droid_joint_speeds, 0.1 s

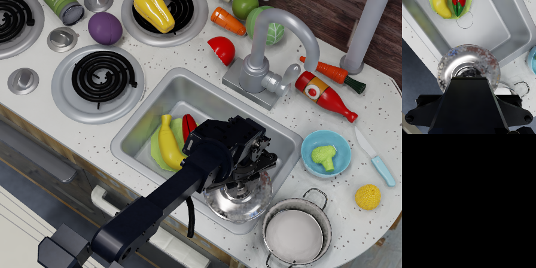R joints -1 1 34 1 53 -57, 265 -6 155, 5 0 -100, 83 -56 4, 19. Camera -22 -142 953, 36 25 -90, 57 -82 0

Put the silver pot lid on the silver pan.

[-0.86, 0.28, -0.32, -0.06, 0.21, -0.78, 1.00]
